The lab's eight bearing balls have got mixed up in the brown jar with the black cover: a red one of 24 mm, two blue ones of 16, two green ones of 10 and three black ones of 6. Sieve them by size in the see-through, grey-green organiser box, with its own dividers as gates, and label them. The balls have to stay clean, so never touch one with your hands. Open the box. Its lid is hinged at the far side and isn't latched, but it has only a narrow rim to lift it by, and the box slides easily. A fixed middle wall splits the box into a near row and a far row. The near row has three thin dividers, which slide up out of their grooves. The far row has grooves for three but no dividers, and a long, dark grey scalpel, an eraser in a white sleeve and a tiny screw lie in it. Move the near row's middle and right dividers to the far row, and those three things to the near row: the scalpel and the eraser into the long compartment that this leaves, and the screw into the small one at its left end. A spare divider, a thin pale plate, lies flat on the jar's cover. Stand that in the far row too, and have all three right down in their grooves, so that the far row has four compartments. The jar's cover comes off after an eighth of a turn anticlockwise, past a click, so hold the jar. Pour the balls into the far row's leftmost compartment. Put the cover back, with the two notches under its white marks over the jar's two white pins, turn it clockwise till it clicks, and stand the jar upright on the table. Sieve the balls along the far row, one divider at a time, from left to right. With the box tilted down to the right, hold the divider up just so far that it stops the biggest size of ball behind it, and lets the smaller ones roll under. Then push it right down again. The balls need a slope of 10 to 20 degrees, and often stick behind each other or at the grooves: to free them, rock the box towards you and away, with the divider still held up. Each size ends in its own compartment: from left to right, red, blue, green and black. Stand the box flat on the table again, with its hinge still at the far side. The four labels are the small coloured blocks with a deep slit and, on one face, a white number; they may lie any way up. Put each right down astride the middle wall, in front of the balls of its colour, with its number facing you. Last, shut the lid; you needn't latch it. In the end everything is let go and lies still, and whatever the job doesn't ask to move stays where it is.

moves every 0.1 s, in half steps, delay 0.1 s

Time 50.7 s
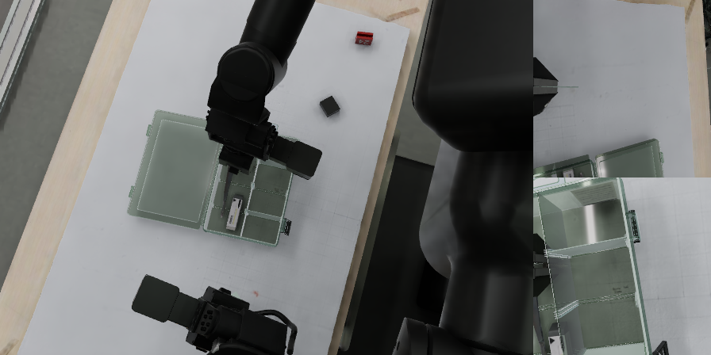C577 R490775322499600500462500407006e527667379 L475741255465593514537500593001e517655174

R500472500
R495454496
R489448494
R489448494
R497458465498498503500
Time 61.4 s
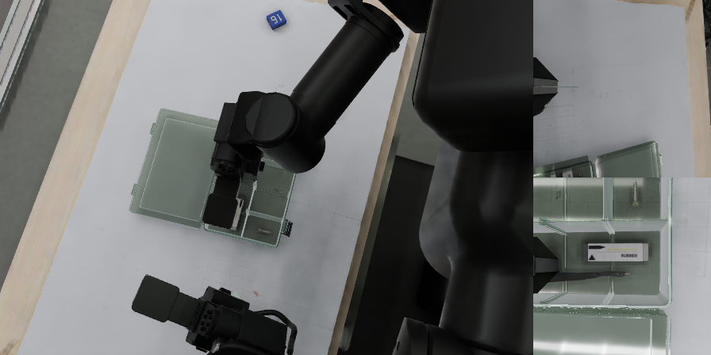C577 R488775317499600500403499525000e549689359 L475741255465593514537500593001e517655174

R514500508500504500500
R506500505
R502500504e494496508
R499500504e493496510
R499500504
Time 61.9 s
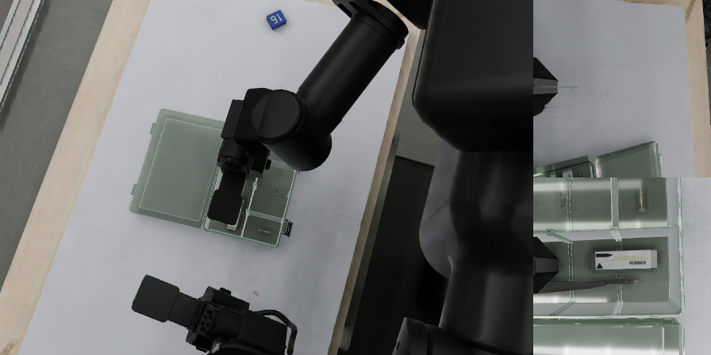C577 R490775318499600500404499527000e551689360 L475741255465593514537500593001e517655174

R502500504
R502500504
R501500506
R499500504
R499500504
R499500504
R499500504
R499500504
hold
R500478503
R500456500500498500500
R493444492
R494444495499496502500
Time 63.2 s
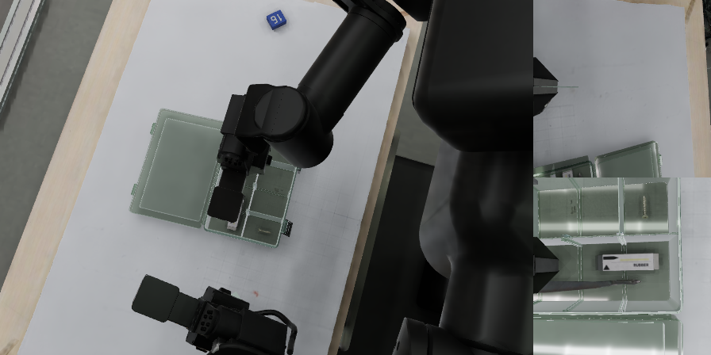C577 R491770319500600500404500527000e549688363 L475741255465593514537500593001e517655174

R494462495
R492478497
R495490496498484499500
R495496496498468499500
R494498501497464500500
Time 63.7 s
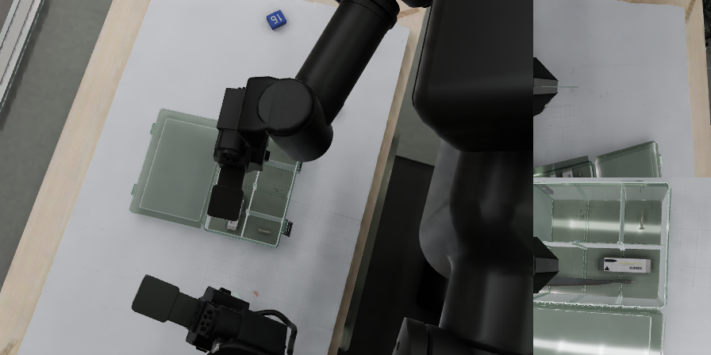C577 R490763318500600499402500517000e547685367 L475741255465593514537500593001e517655174

R496496499496464499500
R493496502497466498500
R494496501497466498500
R495498504496464499500
R495498504498464499500
